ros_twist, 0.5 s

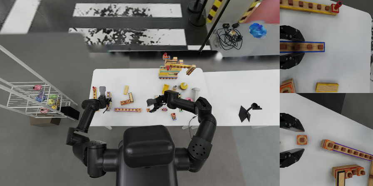R 396 -68 48, -10 44 -89, 97 24 1, 48. L 495 327 63, 45 1 -89, 2 -100 0, 31. Camera 47 22 1337, 37 0 -93, -2 -100 -1

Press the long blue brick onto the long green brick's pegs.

right_twist: {linear: {x: 0.000, y: 0.000, z: 0.000}, angular: {x: 0.00, y: 0.00, z: 0.00}}
right_gripper: {position: 0.050}
left_twist: {linear: {x: 0.003, y: -0.001, z: -0.002}, angular: {x: 0.02, y: 0.01, z: 0.00}}
left_gripper: {position: 0.000}
